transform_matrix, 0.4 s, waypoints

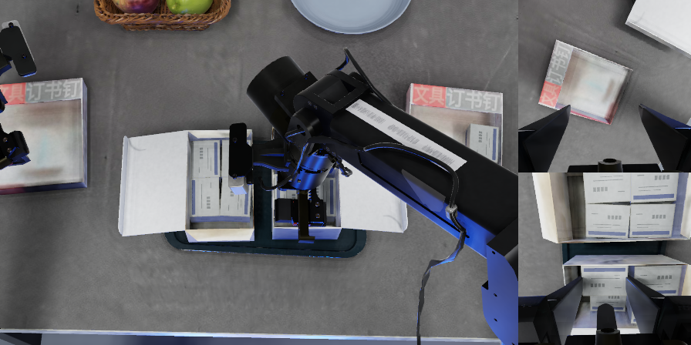R 295 -49 59, -1 13 -99, 100 1 -1, 51. L 355 300 116, 6 -16 -99, -89 -45 1, 87. Camera 2 -6 858, 37 0 -93, 1 -100 0
right matrix: -0.007 1.000 -0.010 0.295 0.992 0.008 0.126 -0.049 0.126 -0.009 -0.992 0.059; gripper: 0.051
left matrix: 0.444 -0.894 0.064 0.355 -0.880 -0.449 -0.156 0.300 0.168 0.013 -0.986 0.116; gripper: 0.087

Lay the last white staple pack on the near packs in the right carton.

right matrix: -0.004 1.000 -0.018 0.294 0.993 0.006 0.122 -0.051 0.122 -0.018 -0.992 0.078; gripper: 0.063
left matrix: 0.445 -0.893 0.064 0.355 -0.880 -0.449 -0.156 0.300 0.168 0.013 -0.986 0.116; gripper: 0.088
